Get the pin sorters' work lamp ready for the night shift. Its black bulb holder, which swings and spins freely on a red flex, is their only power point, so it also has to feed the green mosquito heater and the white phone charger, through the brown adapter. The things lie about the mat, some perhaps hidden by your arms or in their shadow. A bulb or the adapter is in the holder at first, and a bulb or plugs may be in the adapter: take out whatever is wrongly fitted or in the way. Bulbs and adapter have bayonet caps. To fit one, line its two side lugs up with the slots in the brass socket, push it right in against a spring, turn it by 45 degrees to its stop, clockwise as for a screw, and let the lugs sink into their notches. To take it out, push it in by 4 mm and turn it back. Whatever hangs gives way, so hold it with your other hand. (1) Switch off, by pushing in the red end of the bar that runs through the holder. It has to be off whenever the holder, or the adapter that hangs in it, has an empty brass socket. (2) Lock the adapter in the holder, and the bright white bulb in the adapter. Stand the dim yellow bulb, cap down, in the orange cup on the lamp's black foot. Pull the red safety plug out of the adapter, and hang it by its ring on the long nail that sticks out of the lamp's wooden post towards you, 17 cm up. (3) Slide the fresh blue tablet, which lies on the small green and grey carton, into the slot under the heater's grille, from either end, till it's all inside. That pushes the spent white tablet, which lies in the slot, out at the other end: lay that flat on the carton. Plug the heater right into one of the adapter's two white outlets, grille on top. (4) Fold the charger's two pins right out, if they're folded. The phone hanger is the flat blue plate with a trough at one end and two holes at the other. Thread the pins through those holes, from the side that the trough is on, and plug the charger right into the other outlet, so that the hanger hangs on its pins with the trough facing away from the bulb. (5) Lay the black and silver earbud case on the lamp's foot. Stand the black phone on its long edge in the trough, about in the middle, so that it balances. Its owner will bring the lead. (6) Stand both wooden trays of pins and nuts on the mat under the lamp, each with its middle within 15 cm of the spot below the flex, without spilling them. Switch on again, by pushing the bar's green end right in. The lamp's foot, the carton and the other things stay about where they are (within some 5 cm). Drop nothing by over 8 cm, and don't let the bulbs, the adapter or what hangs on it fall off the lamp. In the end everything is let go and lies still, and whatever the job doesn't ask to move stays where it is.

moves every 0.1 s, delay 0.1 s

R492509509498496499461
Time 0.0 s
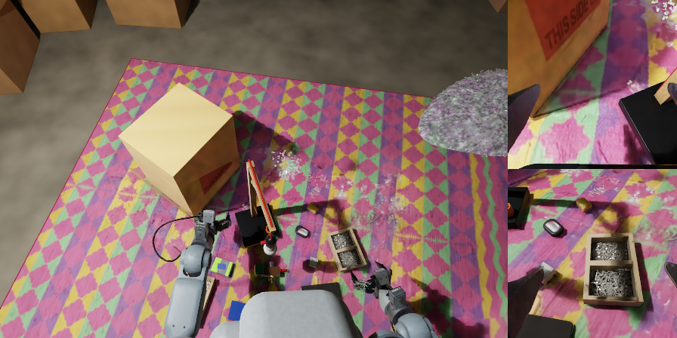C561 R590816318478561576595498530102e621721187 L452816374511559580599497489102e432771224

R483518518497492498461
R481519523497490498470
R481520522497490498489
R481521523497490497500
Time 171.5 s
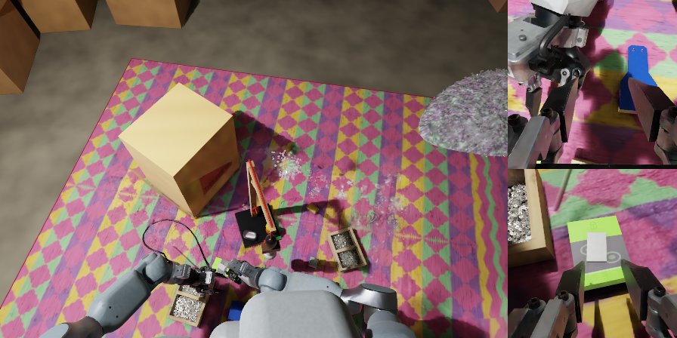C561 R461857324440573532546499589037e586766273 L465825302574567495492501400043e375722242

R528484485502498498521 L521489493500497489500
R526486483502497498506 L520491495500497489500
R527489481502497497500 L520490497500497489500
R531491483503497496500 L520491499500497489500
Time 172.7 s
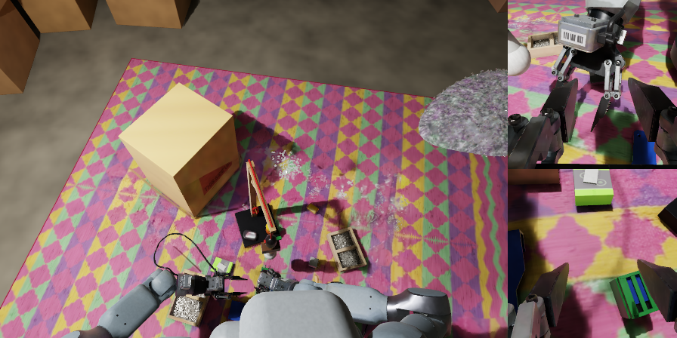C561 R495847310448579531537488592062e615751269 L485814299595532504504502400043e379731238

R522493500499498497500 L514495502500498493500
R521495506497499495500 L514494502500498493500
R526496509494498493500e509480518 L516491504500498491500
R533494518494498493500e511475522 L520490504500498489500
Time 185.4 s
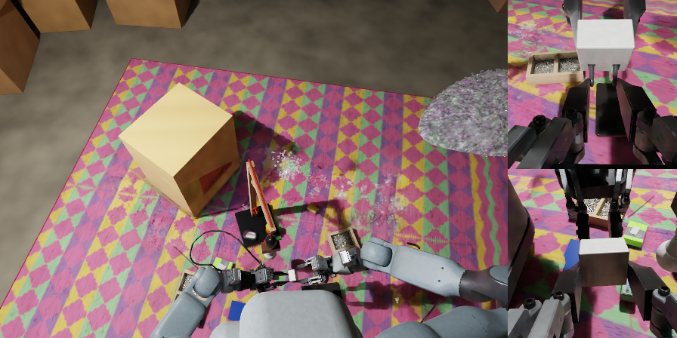C561 R524802304420559489488502599038e642701272 L523806305590542511513497401022e408759222

R499496501504499482490 L498495501499501518490
R498496501504499482490 L497495501499501518490
R498496501504499482490 L497495501499501519490
R498496502504499482490 L498495502499501519490
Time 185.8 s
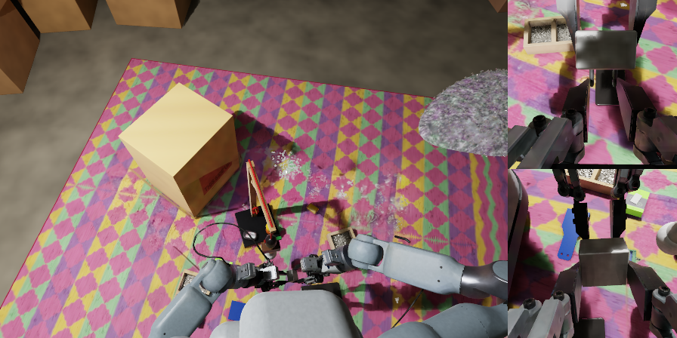C561 R524801304439578492489502599038e641699275 L522805304576565509513498401022e406759229

R499497502502499489490 L499497502500501511490
R499498502501499497490e498503503 L500498502
Re501504497
hold
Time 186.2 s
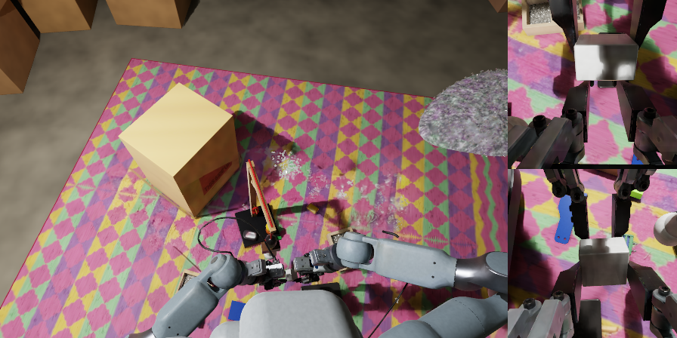C561 R524800305449586493488501599038e639699280 L521804305567574508513499401022e406760238

L500500499500500500519
L500500499500500500519
L500500499500500500516
L500500499500500500505
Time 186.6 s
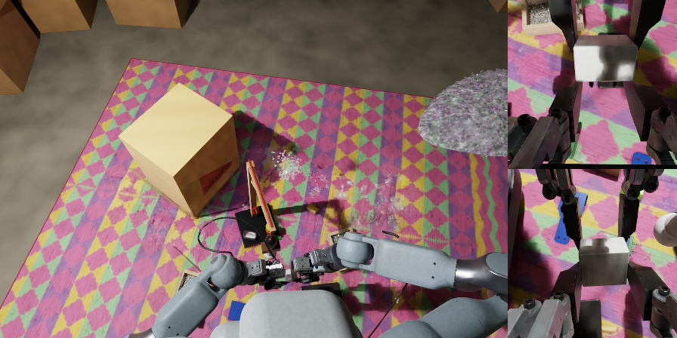C561 R524800305449586493488501599038e639699279 L521804305567574508513499401037e406760238

hold
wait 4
L494501500
L490500499
L489500499
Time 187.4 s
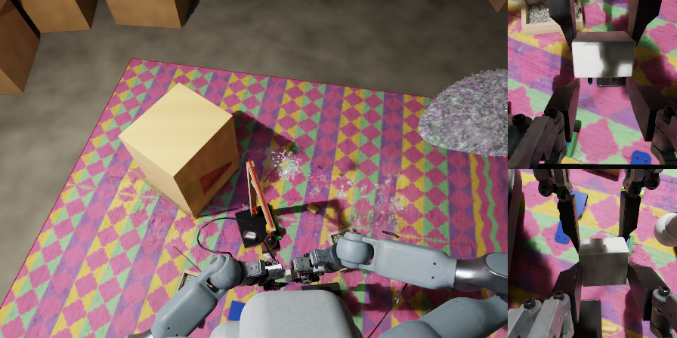C561 R524800305449586493488501599038e639699279 L520804305567574508513499401040e405759237

L492499499
L493499499
L493499499
L493499499e500499492
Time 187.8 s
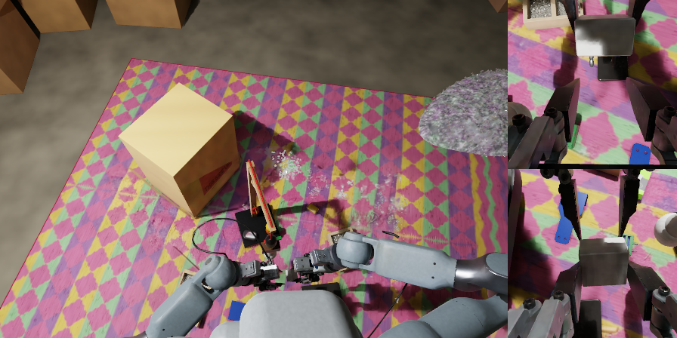C561 R524800305449586493488501599038e639699279 L516804304566574508513500401040e403758235

L494499499e501500492
L498499500
hold
hold
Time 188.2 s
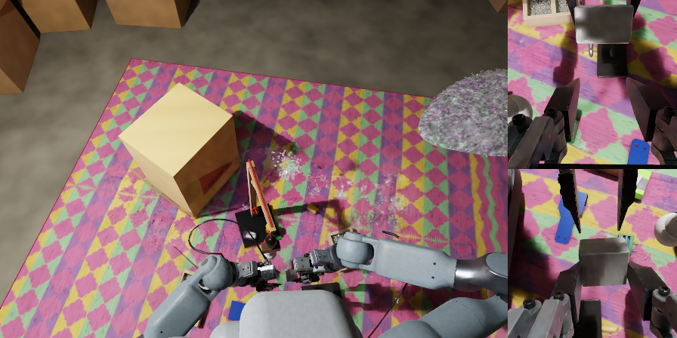C561 R524800305449586493488501599038e639699279 L514804304566574508513499401040e402757233

hold
hold
R502495498497503507490 L487498495500502503530
R503491497494506514490 L473497489500503506530
R507493499494508513490 L473511488501504509521
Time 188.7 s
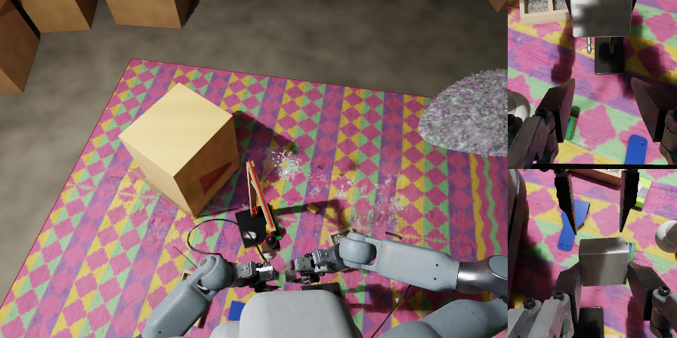C561 R523799304442581492489503599038e641699276 L511804302565576507511499401056e401756233

R505495499495506510490 L483525487501505510506
R504494498495505510490 L488533484499505510500
R504497500497504507490 L491523490499503507500
R505498500497504506490 L491523490500504507500
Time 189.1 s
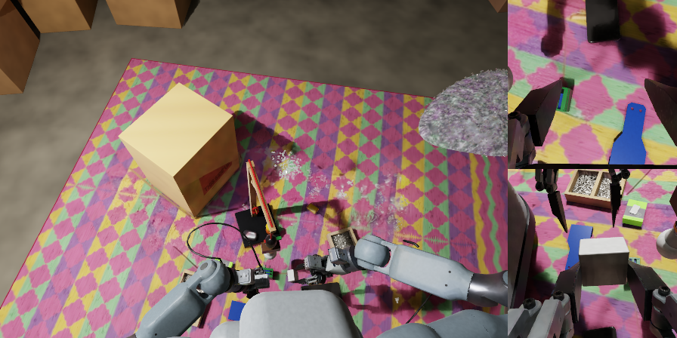C561 R524796303430571492496508600038e644698268 L504813298555584504505502400070e396752234

R502494498495504509490 L488528489501505509500
R504495498494505510490 L487534485499505510500e504504501
R504498499496504506490 L491523489499503507500e507506497
R504498498497504506490 L493523489499503507500
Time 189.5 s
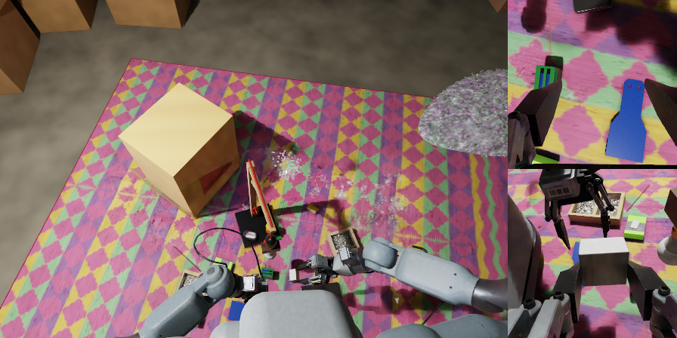C561 R525793303421561492500513599038e645697264 L499823294544590502499503400070e396752235

R503494498496504509490 L490528487500504509500
R505496497495505510490 L489533485500505510500
R504499499496504506490 L493522490500503506500e509508495
R504499498496504506490 L493523490499503507500e512510493
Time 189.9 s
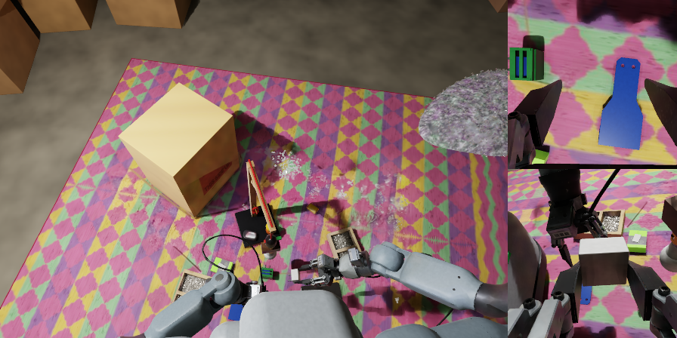C561 R525791302414551493503518598038e646697262 L495834289534594501493503400070e398754236

R503494498496504509490 L490528488499504509500
R505496497495505510490 L488534484499505510500
R504498499496504506490 L492523490500503507500e511508492
R504499498496503505490 L493521490500503506500e514510489
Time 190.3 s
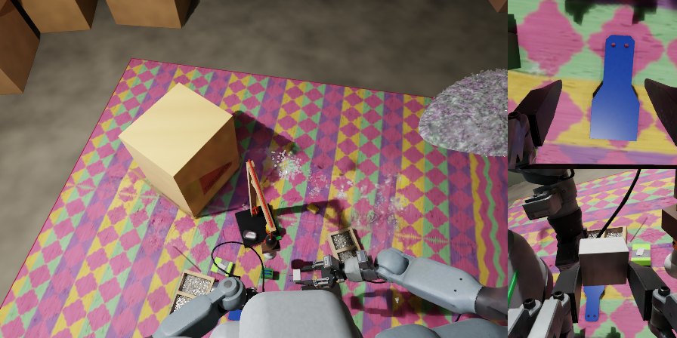C561 R526788301408539496506524597038e646698261 L491845285522598499487502401070e402757234

R503495499496503507490 L493523489499503506500
R503498498496503507490 L491524488499503507500
R502499498497503506490 L493519491500503506500e513508491
R502499498498503504490e500505496 L495515494500502505500e515509486
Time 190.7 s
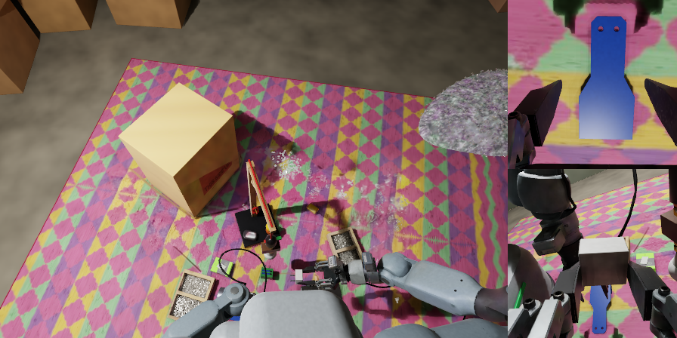C561 R527786301405530498507529596038e646699261 L488853282513599499482501402070e406760232

R502499499498502503490 L497511493499501503500
R502495500497503507490 L498506497
R503493500495505510490 L499502499e510504487
R503496497495505510490 Le513505483
